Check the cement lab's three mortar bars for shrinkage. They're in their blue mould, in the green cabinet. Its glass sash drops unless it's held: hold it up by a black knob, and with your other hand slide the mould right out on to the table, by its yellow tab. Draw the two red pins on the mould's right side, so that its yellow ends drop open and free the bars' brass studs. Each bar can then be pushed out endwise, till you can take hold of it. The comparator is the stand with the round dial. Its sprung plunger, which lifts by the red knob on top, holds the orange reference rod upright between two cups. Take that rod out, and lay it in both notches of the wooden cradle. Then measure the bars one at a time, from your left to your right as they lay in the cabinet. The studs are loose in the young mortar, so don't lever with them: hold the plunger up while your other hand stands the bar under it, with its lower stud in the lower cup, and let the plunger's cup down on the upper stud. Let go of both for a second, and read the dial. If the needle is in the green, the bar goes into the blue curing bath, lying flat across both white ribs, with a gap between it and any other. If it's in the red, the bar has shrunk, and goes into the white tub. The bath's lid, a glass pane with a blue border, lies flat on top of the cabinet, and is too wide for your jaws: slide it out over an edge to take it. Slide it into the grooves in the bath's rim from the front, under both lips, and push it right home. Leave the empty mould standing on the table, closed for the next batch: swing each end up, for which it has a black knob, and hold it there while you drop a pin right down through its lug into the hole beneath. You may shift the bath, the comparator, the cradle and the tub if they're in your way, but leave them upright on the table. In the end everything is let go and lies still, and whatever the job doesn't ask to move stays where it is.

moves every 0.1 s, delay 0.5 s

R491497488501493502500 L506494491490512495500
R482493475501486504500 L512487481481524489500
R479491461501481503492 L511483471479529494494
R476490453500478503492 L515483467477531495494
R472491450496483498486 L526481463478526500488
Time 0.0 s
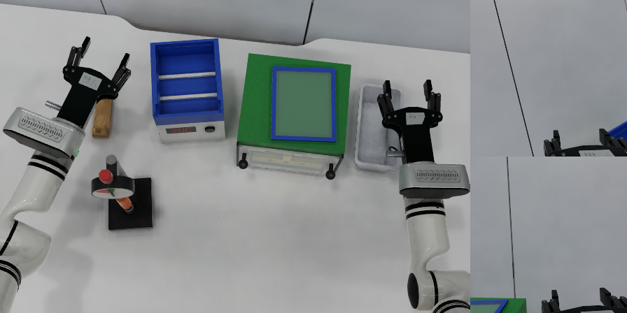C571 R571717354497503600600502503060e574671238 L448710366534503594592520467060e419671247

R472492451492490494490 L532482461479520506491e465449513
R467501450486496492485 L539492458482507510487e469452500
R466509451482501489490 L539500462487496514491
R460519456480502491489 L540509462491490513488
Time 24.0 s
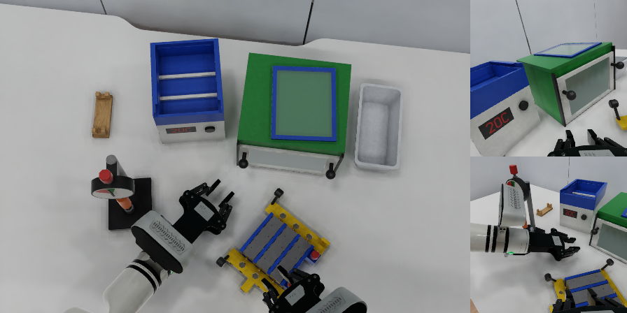C571 R510723280448563558576503565023e598662209 L493746315556536575567533434024e416672242

R445468523505493506500 L469494483521513534500
R446471522506494505500 L470492484519511534500
R446474522507495504500 L469492484518510536500
R454483518505496504500 L471492484515508537500
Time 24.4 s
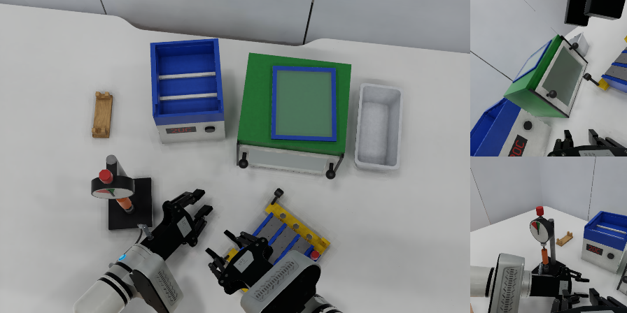C571 R489710290437554556568503573032e590667226 L483743310558535573523579444029e409670236

R463489515504497504500 L471493484513507539500
R481497508 L474493485510505538500
R493499502 L475493486507504539500
L478494489504504539500
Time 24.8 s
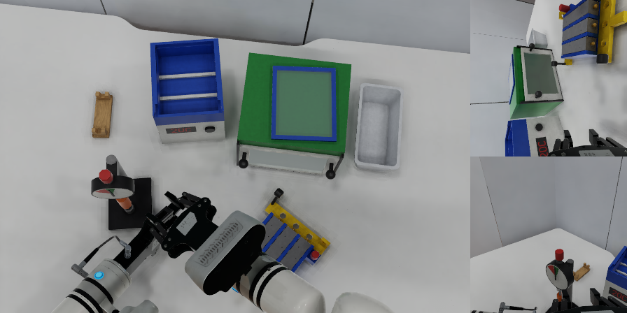C571 R469698301430545555563501578032e578668241 L472739304553539575468591475029e403666221

Re502494508 L478494492502503539500
Re502493510 L481495497501504537500
R503501502 L484496501501505535500
R502501501 L491497502501502519500
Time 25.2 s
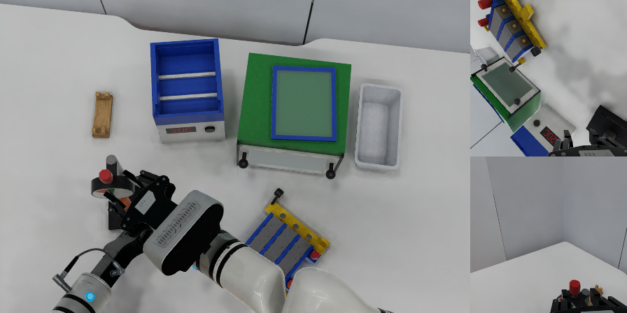C571 R459696305427540555560501580032e570669246 L461735300535550579418558500029e412663199

L498499501500499504500
hold
hold
hold
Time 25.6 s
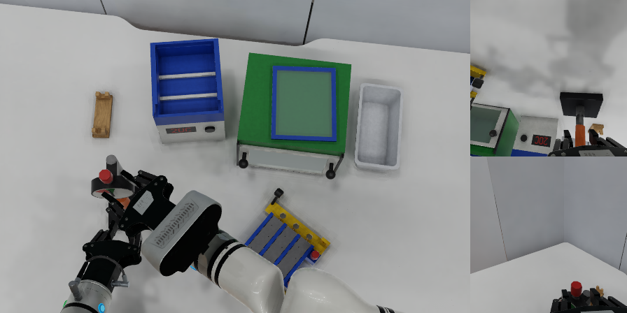C571 R459695305427540555560500580032e570668247 L453733299511559580401504511029e438662184

hold
hold
hold
R492504506 L500501508
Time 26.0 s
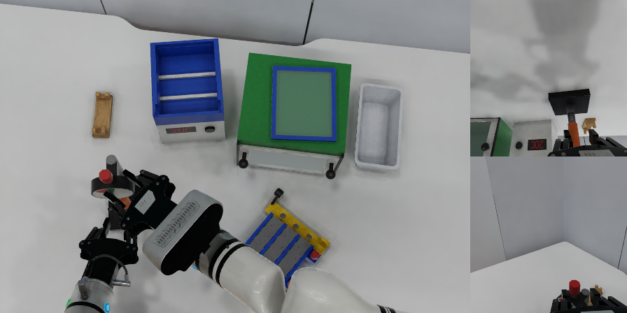C571 R459696305427540555561501580032e570667248 L453733299508559580400500510029e444662184

R485509512 L501503516
R481509513 L501504520
R480509512 L502504520500502503500
R487505506e488494510 L501504519
R494501501e496493510 L502504519
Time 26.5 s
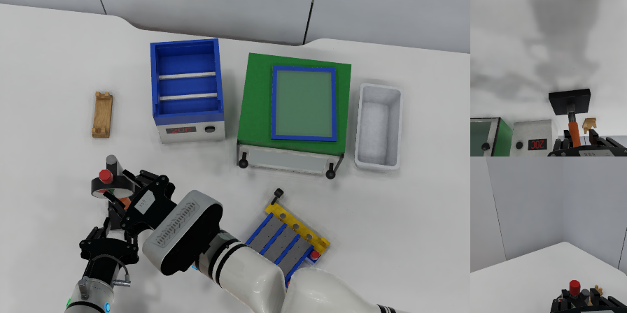C571 R459696306427541555560500580032e569667248 L453733300508559580400502509029e443663185

L501503511
L501500504
R501501500500500499468 L499501500500500500470
R501501500500500499468 L498501500500500500470
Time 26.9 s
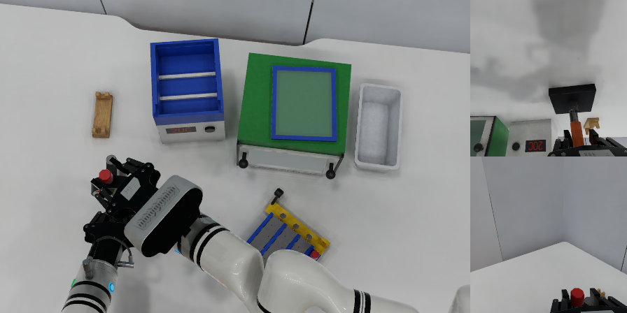C571 R453700311427541555561502579032e564667251 L453735308508559580400500510029e439668191

R500500500500500500481 L499501500500500500482
R500500501500500500484 L499500500500500500483
R500500500500500500484 L499500500500500500483
R500499500500500500484
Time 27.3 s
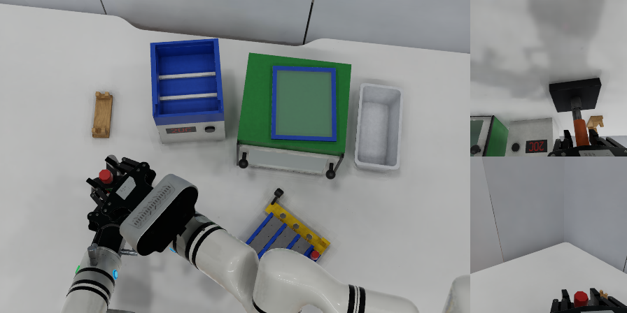C571 R452700311427541555561500580020e563665253 L454736310508559580401500510018e437670194

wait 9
R500496500
R500492500
R500491500
R500491500
R500494500 L500498500
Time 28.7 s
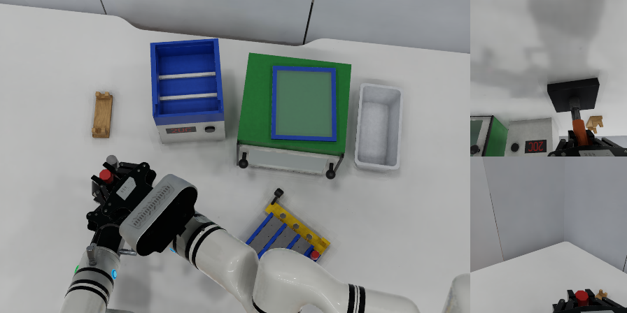C571 R452700311427541555560500580017e564665253 L454736310508559580401500510017e437670194

R500498500e501493508 L500496500
Re501492508 L501495500e490499500
L501495499e488499500
L501496500
